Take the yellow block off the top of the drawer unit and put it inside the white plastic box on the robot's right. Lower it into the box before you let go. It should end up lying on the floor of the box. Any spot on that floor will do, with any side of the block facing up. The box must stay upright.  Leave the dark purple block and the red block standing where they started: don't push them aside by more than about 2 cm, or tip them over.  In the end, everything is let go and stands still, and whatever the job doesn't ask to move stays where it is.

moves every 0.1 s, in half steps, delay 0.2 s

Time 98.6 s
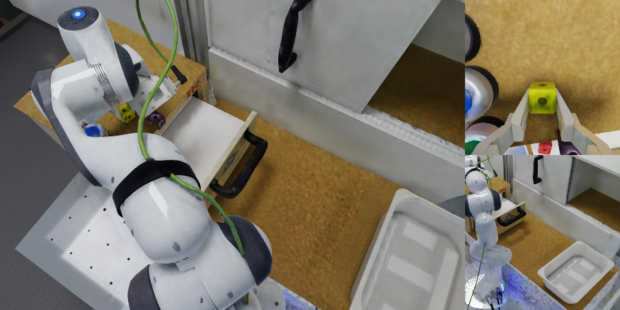C564 R421677367492599507566500575033e485619259

R502488500
R502474500
R511434496
R520400494
R563388482
R602388469
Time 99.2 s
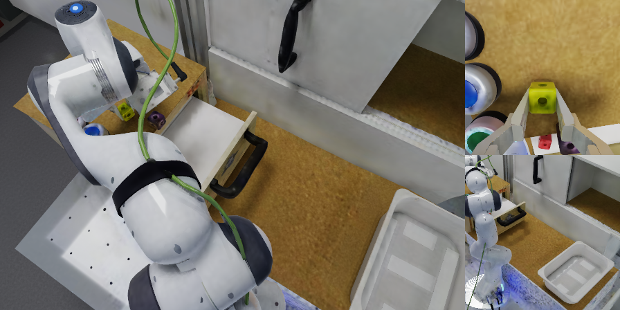C564 R422672367492600506567501575033e485619258

R646426451
R669458437
R678488424501494504490
R681508417503494505490
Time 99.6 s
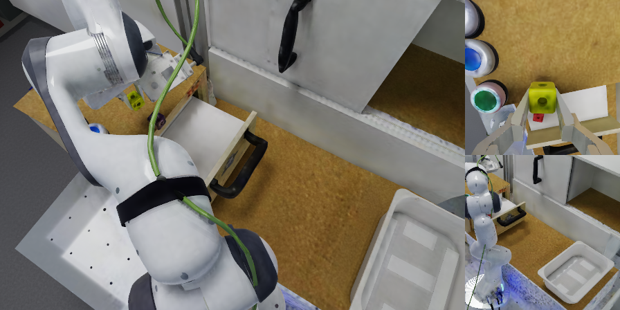C564 R440656363494600506568500573033e487618252

R680520411503494505490
R677524406503494505490
R673526405505494505490
R671528405505494507490
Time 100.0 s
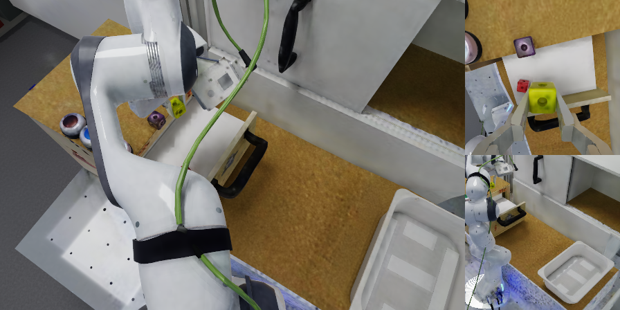C564 R465655355495600505569500573033e488619239

R671530405505492505490
R673534407506492503490
R669536406506492503490
R666538408506490503490
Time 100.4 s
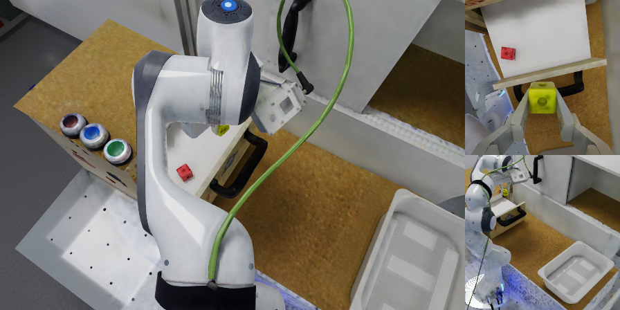C564 R492657344494600505570501572033e489621226

R663540407506490503490
R660542409506490503490
R656544408506490503490
R654546410506490503490
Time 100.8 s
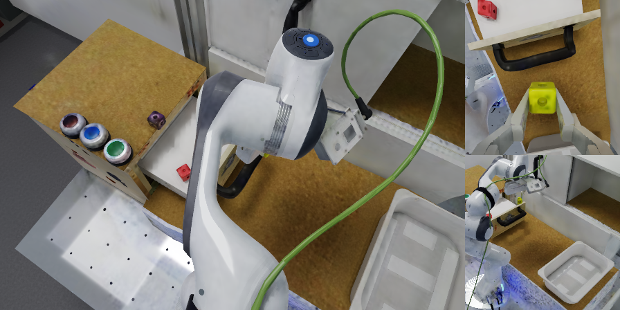C564 R519661331494600505570501572033e489624218

R652548409506490503490
R652552411506490503490
R649556413508490502490
R650558417508490502490
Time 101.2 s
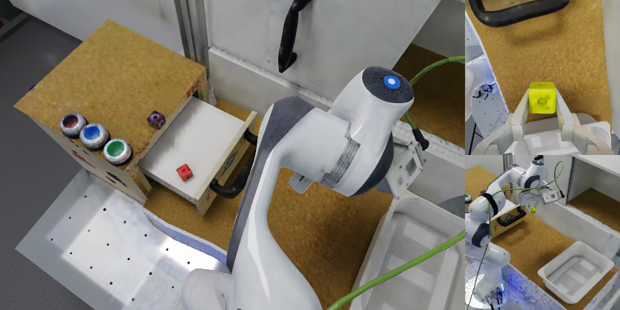C564 R545666317493600504570502571033e490626215

R650562419508488502490
R650566421508488502490
R650570421508490502490
R652570421506490499490
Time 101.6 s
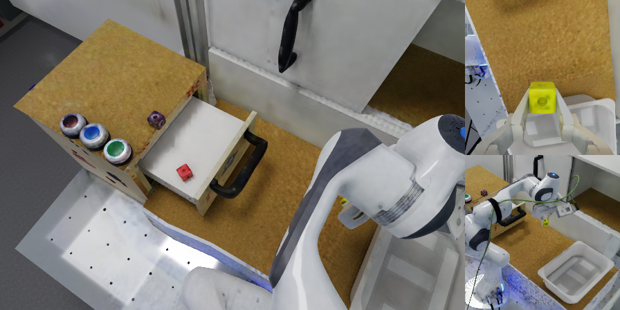C564 R568672301493600504570502571033e492626214

R652574421506490499490
R652578421506490499490
R647592424504490499490
R642604428502490498490
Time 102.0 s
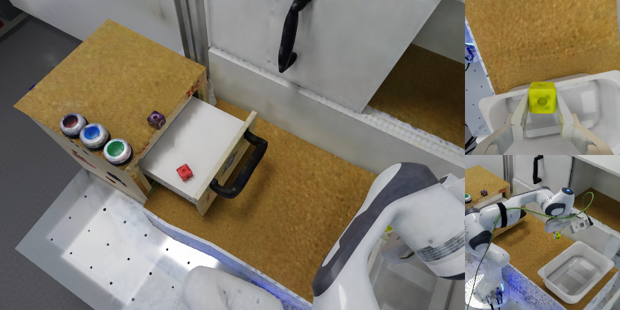C564 R593684284492600506570501572033e497624217

R628626437502490498490
R618642447502490498490
R592654469504490501490
R571660481504492501490
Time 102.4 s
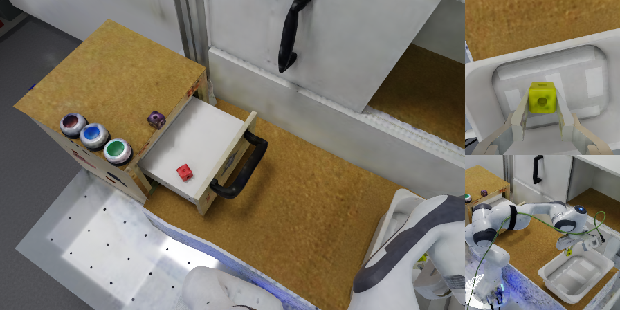C564 R610698272492600506570501572033e503622224

R545648497502492498490
R530634504500492498490
R517600509503492496490
R512574511503494496490
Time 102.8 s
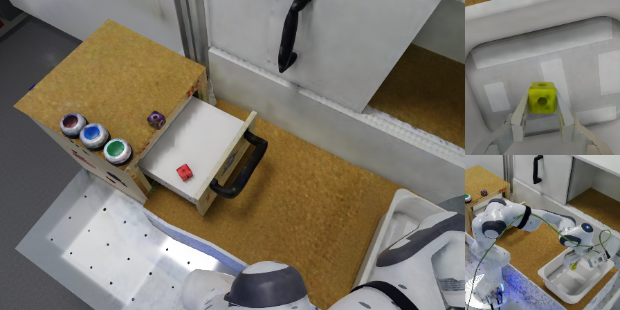C564 R619719267491599506569502572033e512620238

R508544510505494495490
R506524509507494495490
R504512511509494496490
R502508513511496496490
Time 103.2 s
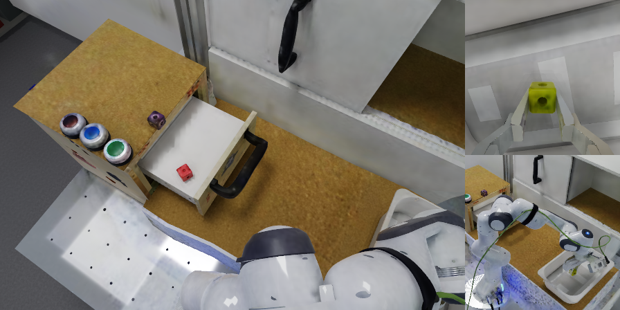C564 R621729267490599503568505573033e516620250

R502506513511496496490
R501506515511496496490
R501506515511496496490
R501506515511496496490
R501506515511496496490
R501506515511496496490
R499508514511496496490
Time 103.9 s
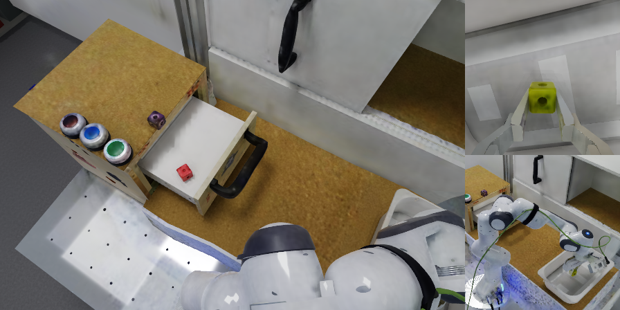C564 R621730266491600502568505573033e516620251

R496506511509496498490
R495504507506498499490
R497500507
R497500507
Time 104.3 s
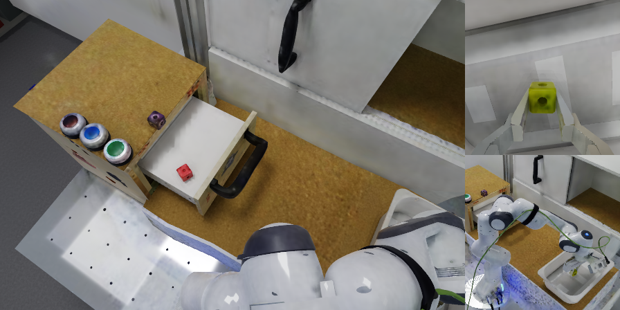C564 R622731267492600505567502574033e516620251

R497500506
R497500506
R497500506
R497500506
R497500506
R497498506
R497498504
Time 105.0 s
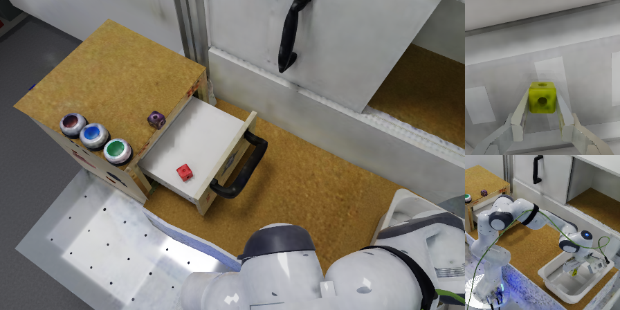C564 R621731268492600506567501574033e516620250

hold
hold
hold
hold
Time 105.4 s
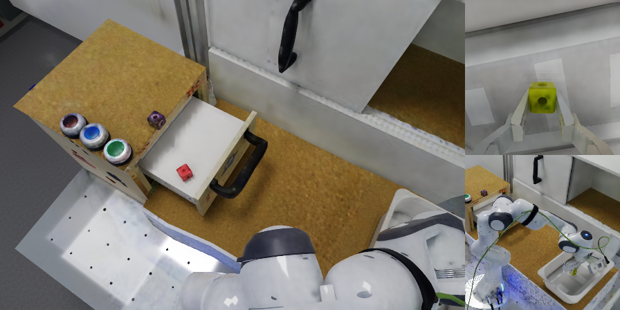C564 R621731268492599507567500574033e516620249

R500506500
R500512500
R500516500
R500518498
R503522496
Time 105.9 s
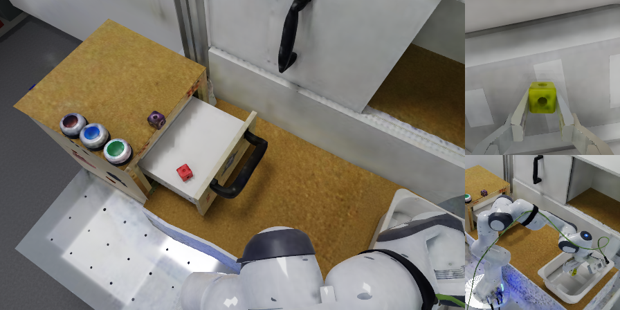C564 R621731268492599508567499574033e516620249

R503522494
R505524493
R506524491494500501490
R506524489494500501490
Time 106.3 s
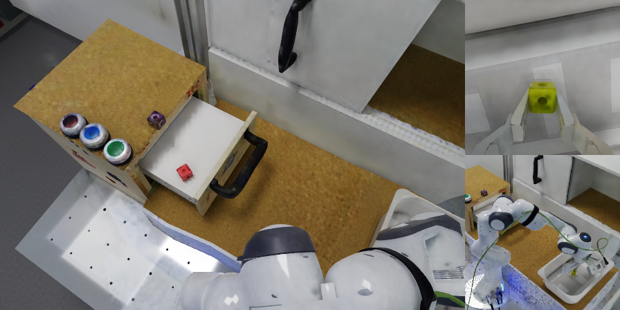C564 R620733269492599510567498574033e516620250

R507524487492500500490
R507526485492500500490
R500500500500500500490
R500500500
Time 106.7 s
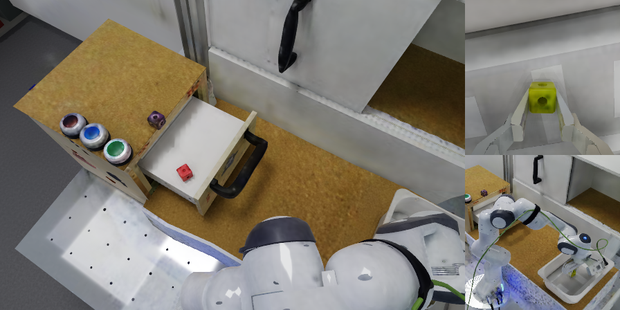C564 R620736270492599510566498575033e517621254

hold
hold
hold
R500500498498500500540
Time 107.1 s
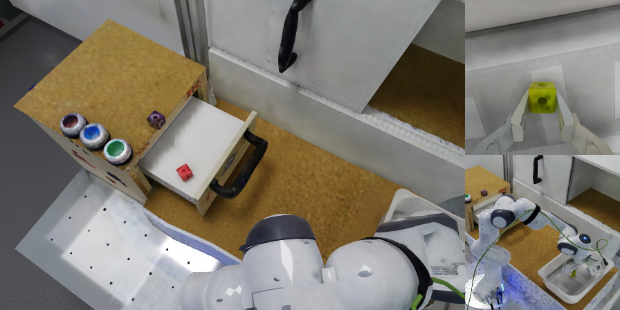C564 R620736270492599510566498575033e517621254

R500500498498500500540
R500500498498500500540
R500500498498500500521
R498486498498500500505
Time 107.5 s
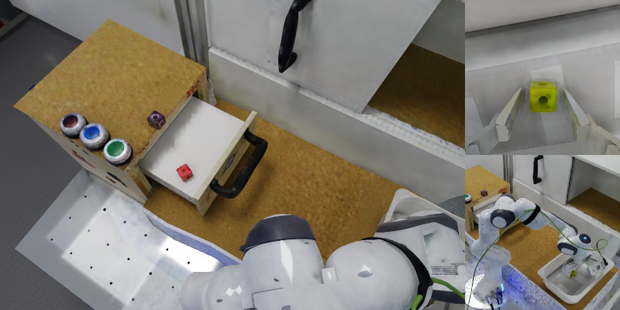C564 R620736270492599510566498575067e517621254

R498474498
R498434500
R498396502
R497360504504506503500
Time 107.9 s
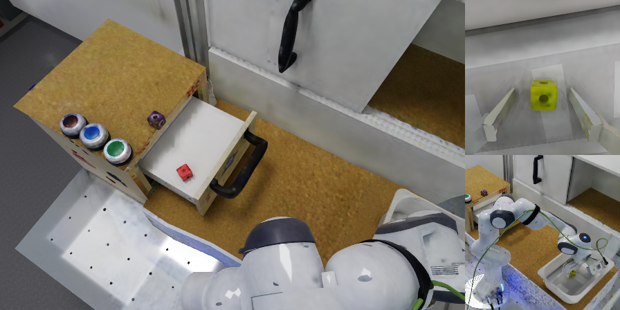C564 R621735270493599508565498576079e516620252

R498336502506506503500
R494344497504506503500
R493362493501506504500
R491402494497506504500
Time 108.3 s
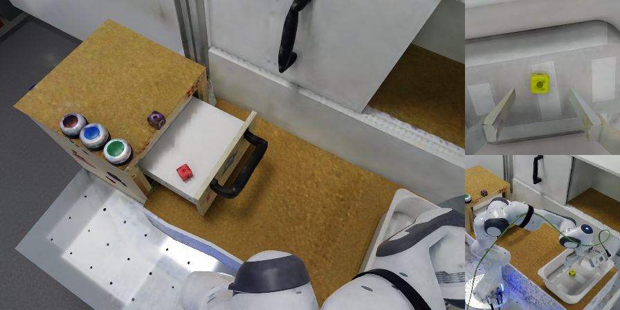C564 R621718271494599509564497576079e513620239

R491434496495506505500
R491466496493506507500
R491484496491506506500
R491494496491506506500
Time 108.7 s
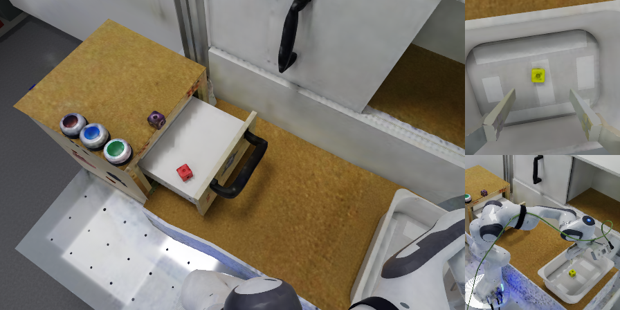C564 R622702270494599513565494576079e510621231

R491496496491506506500
R493496497491504504500
R493496495491504504500
R493496495491504504500
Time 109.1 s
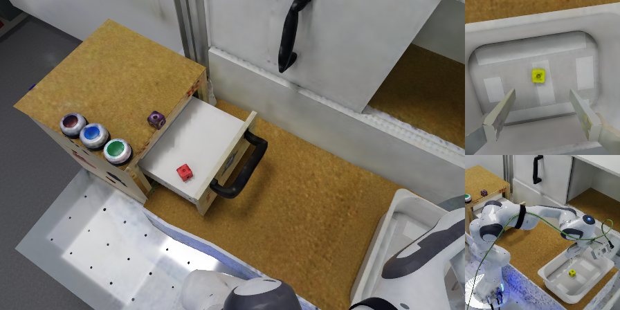C564 R621702271494599513565494576079e510621231

R493496495493506505500
R493496495493506505500
R493496495493506505500
R493496497493506505500
R493496497493506505500
R493496497493506505500
R493496497493504505500
R493496497493504505500
R494496497493504505500
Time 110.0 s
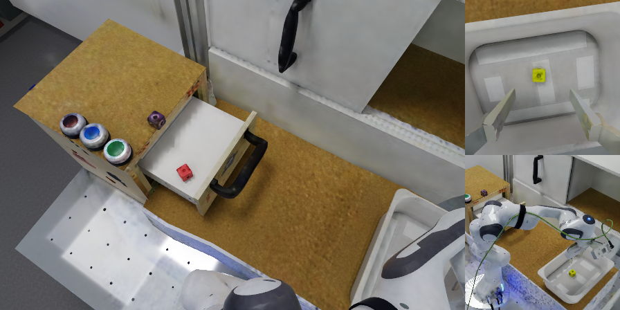C564 R621702270494599512565494576079e510621231

R496496497493504505500
R496496497493504503500
R496496497493504503500
R496496497493504503500
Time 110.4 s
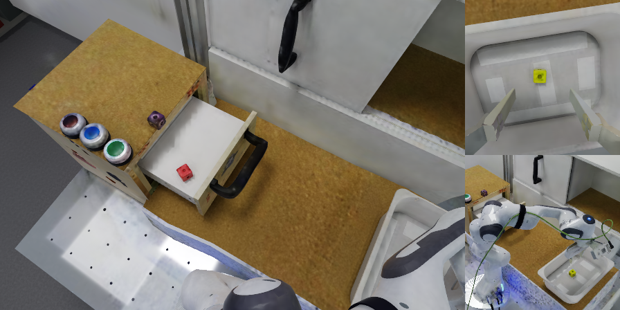C564 R621702270493599512565495576079e510621231

R497496495493504503500
R497496495493504503500
R497496495495502503500
R497496495495502503500
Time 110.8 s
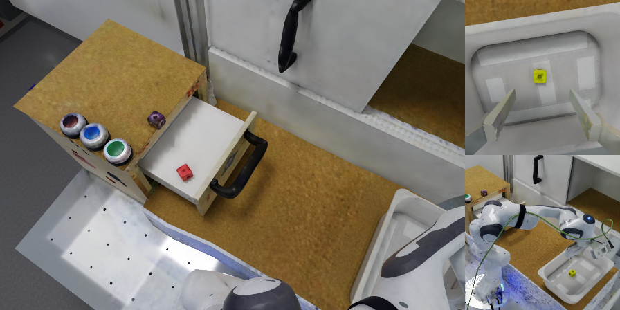C564 R621701270493599512566495575079e510621231

R497496495495502503500
R497496495495502503500
R497496495495502503500
R498498498495502503500
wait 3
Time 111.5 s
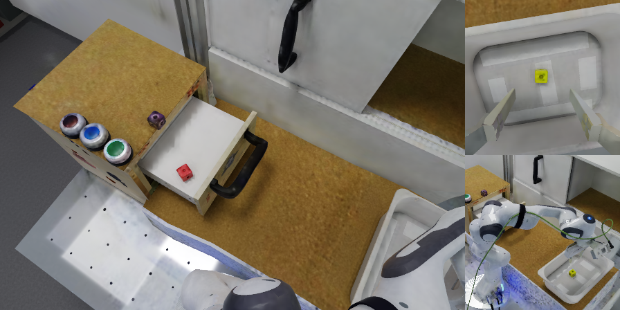C564 R620701270492599511566497575079e510621231

hold
hold
hold
hold
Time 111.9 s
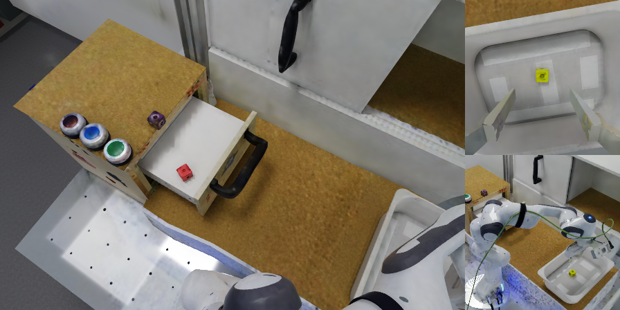C564 R620701270492599509566498575079e510621233

done
